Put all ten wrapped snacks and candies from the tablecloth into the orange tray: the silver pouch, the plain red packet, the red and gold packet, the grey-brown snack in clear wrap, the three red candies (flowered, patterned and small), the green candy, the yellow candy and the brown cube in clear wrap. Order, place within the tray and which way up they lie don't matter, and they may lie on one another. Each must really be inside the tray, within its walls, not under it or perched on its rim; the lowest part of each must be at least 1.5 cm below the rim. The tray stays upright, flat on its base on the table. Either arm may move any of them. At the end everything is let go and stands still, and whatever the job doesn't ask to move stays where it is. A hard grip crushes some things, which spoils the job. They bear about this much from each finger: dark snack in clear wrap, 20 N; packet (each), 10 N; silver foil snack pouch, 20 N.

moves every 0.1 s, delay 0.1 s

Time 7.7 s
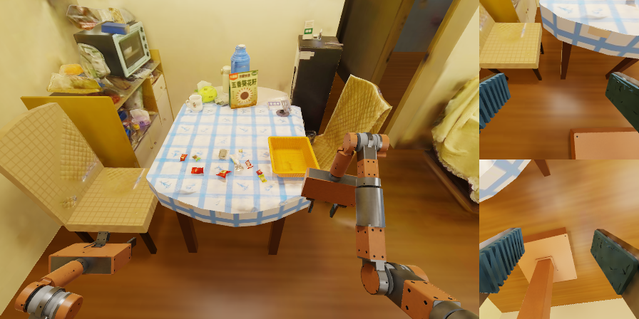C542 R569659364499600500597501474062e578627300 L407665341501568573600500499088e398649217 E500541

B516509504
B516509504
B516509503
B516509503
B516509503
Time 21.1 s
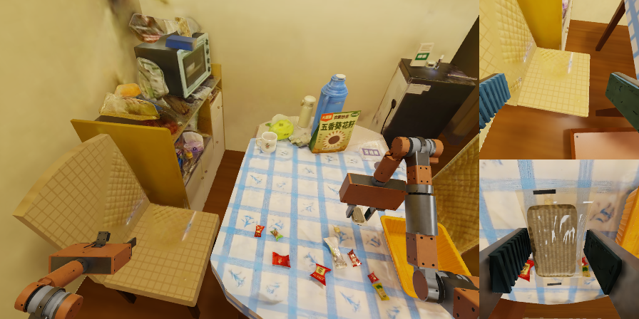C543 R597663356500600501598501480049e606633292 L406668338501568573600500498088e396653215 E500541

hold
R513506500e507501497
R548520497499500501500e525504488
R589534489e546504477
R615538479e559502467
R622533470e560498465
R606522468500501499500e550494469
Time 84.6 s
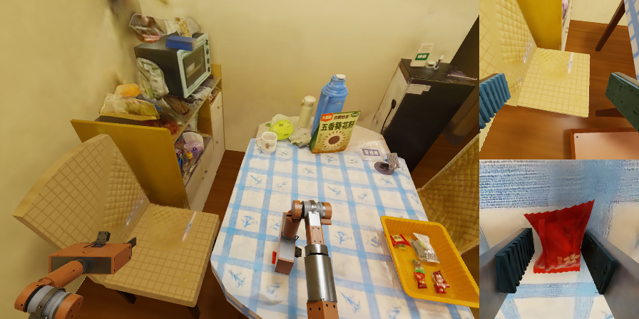C543 R535697336499600500476500403043e544639260 L406668338502568573600500498088e396653215 E500541

R501476500
R501451500
R514449500501496501500
R529456497501493500500e522506516
R540464496501497499500e529509517
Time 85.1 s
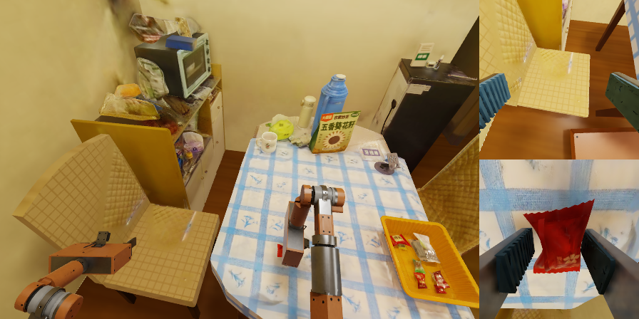C543 R540680334499600499480499402043e546638264 L406668338501568573600500498088e396653215 E500541

R546469496
R547470495
R547470495
R526483498
R506496502
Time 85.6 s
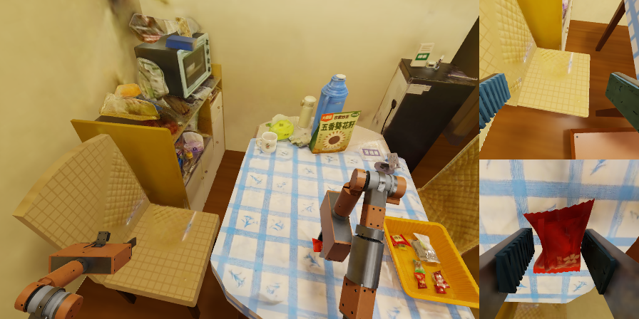C543 R563664331500600500481500402043e560641272 L406668338502568573600500498088e396653215 E500541

hold
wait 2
R515507499499500501500e512504499
R556524496497500501500e539513496
R604537489496500501500e569520490
R635535479e589518482
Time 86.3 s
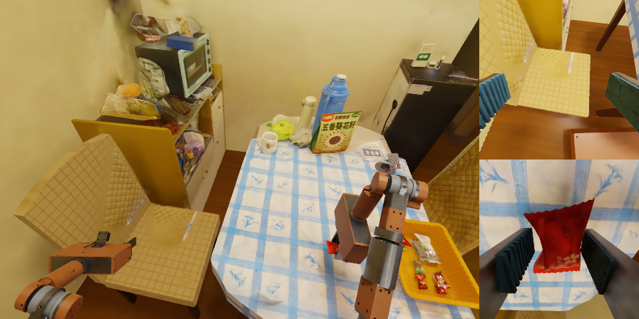C543 R580670330497600498483497401043e572644272 L406668338501568573600500498088e396653215 E500541

R643521471501502499500e593511476
R625505471503502497500e580503476
R580497479502502497500e552498484
R531497491e520498493
R506499498
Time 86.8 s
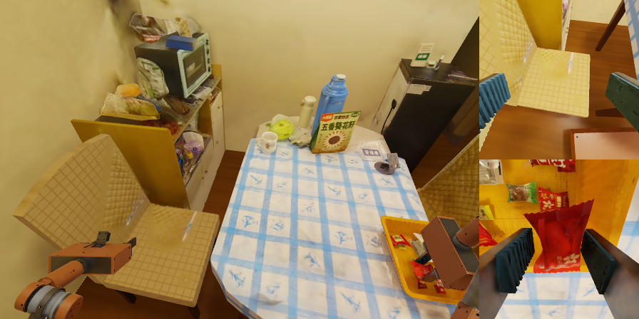C543 R638677318500600500480500402043e608648262 L406668338502568573600500498088e395653215 E500541

hold
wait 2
R499506501
R499512501
R498514500500499500500
R498514500
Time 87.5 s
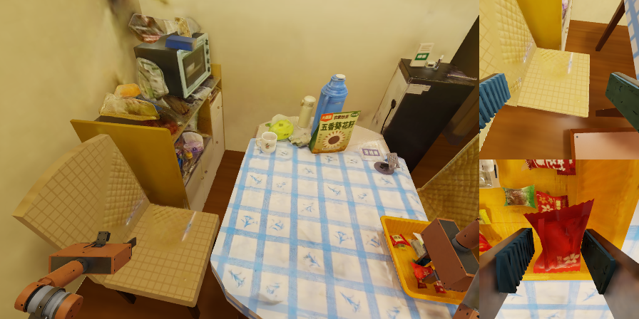C543 R638680318500600500481500402043e608649261 L406668338502568573600500498088e395653215 E500541

R499513499
R500513499
R500514499
R499514499
R499513500
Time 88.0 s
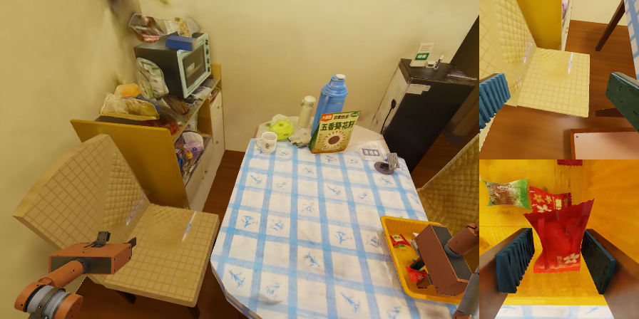C543 R638687318500600500482500402043e606650258 L406668338502568573600500498088e395653215 E500541

R500510500
R500508499
R499502500500500500508
R499496500500500500508
R500475500
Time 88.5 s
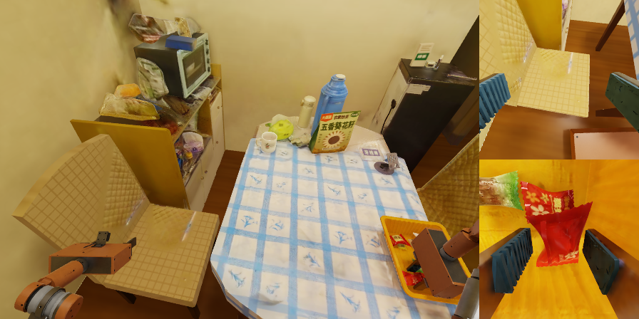C543 R638691318500600500482500402048e605650257 L406668338502568573600500498088e395653215 E500541

R500455500
R502449502
R502450502
R502449503501500500519
R502471503501500500519e516491514 Le500500500
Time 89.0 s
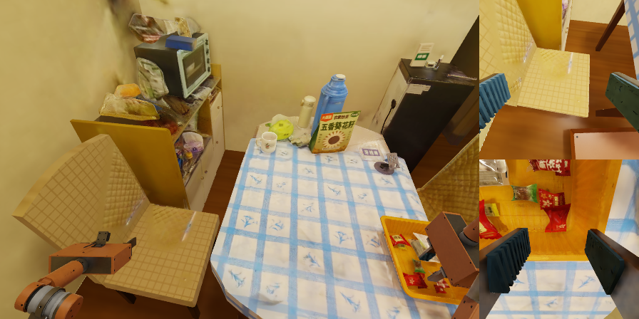C543 R637668318499600500482499402055e612647265 L406668338502568573600500498088e395653215 E500541

R502493502501500499509e512497499 Le500500500
Re511499494 Le500500500
Re510499495 Le500500500
Re511498495 Le500500500
Re511498495 Le500500500
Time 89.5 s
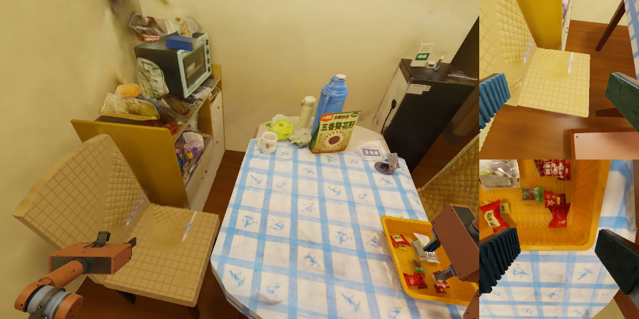C543 R637663318499600500482500402070e618644267 L406668338502568573600500498088e395653215 E500541

Re512498494 Le500500500
Re514497494 Le500500500
Re515497493 Le500500500
Re515497493 Le500500500
Re515496493 Le500500500
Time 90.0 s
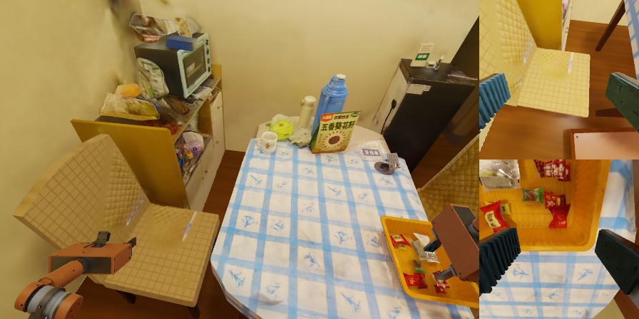C543 R637663318499600500482500402070e623643265 L406668338502568573600500498088e395653215 E500541

Re516496493 Le500500500
Re516496493 Le500500500
Re516495494 Le500500500
Re516495494 Le500500500
Re516495494 Le500500500
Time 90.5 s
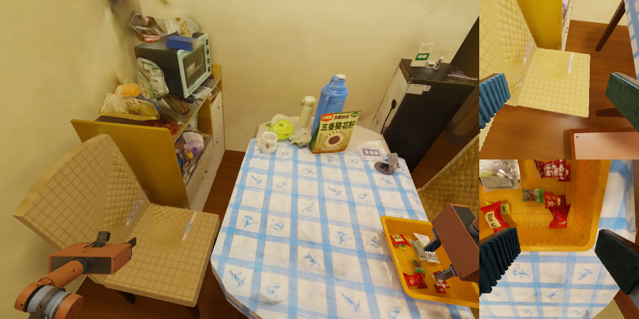C543 R637663318500600500482500402070e628642262 L406668338502568573600500498088e395653215 E500541

Re516494494 Le500500500
R500478500
R500478500
R501493503
hold
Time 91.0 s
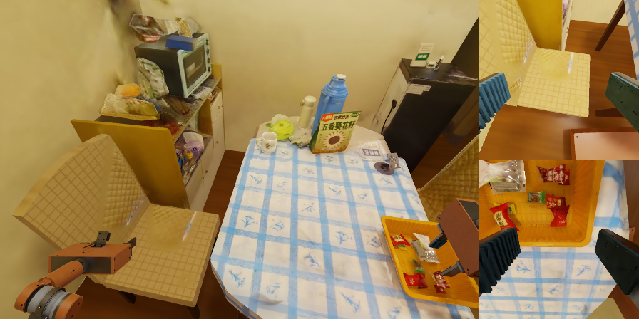C543 R638657318500600500482500402070e634639264 L406668338502568573600500498088e395653215 E500541

hold
hold
hold
hold
hold
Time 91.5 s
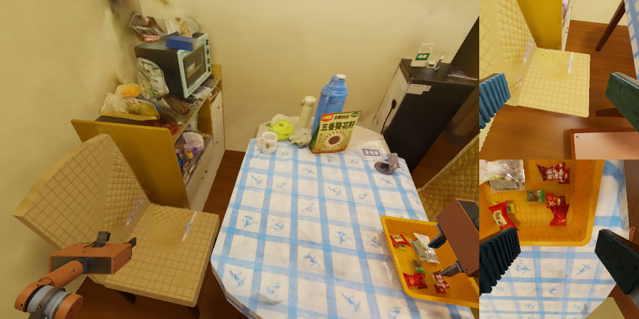C543 R637657318499600500482500402070e634639264 L406668338502568573600500498088e395653215 E500541

hold
hold
hold
hold
hold
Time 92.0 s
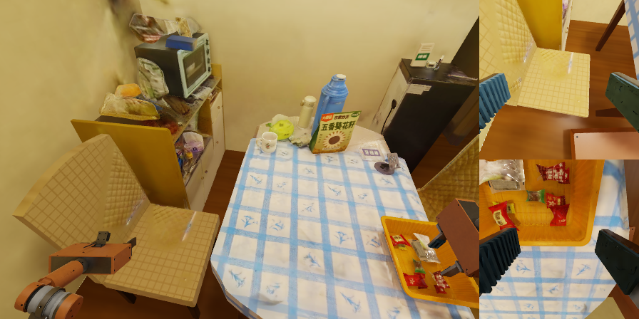C543 R637657318499600500482500402070e634639264 L406668338502568573600500498088e395653215 E500541

hold
hold
hold
hold
hold
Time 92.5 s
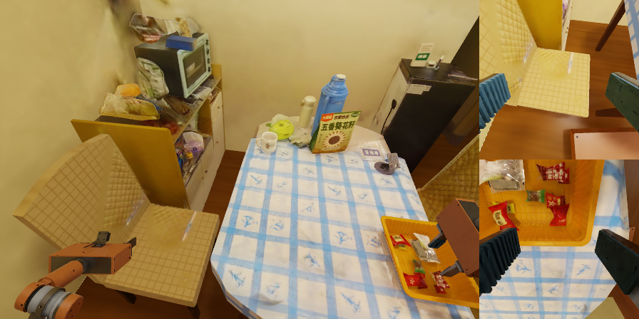C543 R637657318499600500482500402070e634639264 L406668338502568573600500498088e395653215 E500541

hold
hold
hold
hold
hold
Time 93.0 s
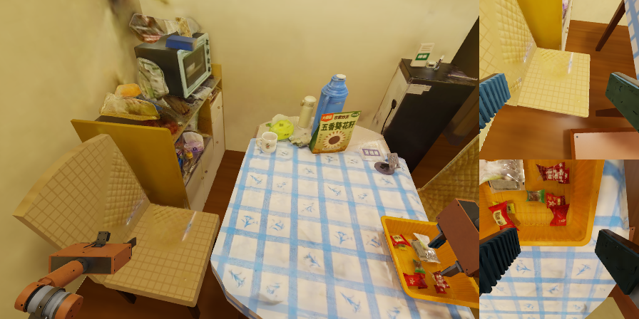C543 R637657318499600500482500402070e634639264 L406668338502568573600500498088e395653215 E500541

done
